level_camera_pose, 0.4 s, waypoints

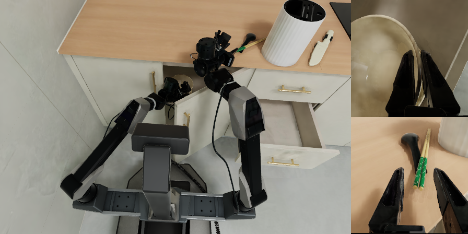R 232 539 667, 70 8 71, 71 2 -70, 36. L 78 891 713, 66 51 55, 40 38 -83, 10. Camera 797, 1 85 53, 100 -2 0
R558635417570508571571502430036 L519723428566551555540538417010

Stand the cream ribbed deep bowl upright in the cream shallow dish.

R558636417571509570570501429037 L519724428565552555541538417031
